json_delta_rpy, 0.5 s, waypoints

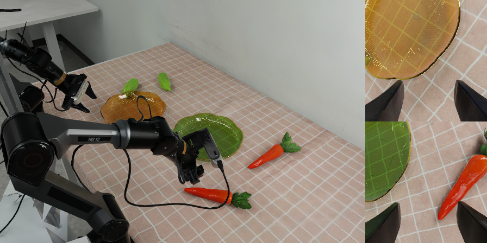R 261 -284 120, 53 11 -84, -26 -92 -29, 61. L 169 196 100, 50 -14 -86, -77 -53 -36, 54. Camera -119 -715 723, 49 62 -62, 79 -62 0

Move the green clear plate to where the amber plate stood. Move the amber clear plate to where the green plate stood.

{"right": {"position": {"x": 82.3, "y": 16.7, "z": -28.5}, "rotation": {"roll": 23.5, "pitch": 18.4, "yaw": -5.8}, "grip": 0.32}, "left": {"position": {"x": -0.7, "y": -56.9, "z": -10.3}, "rotation": {"roll": 23.2, "pitch": 2.1, "yaw": -21.5}, "grip": 0.32}}
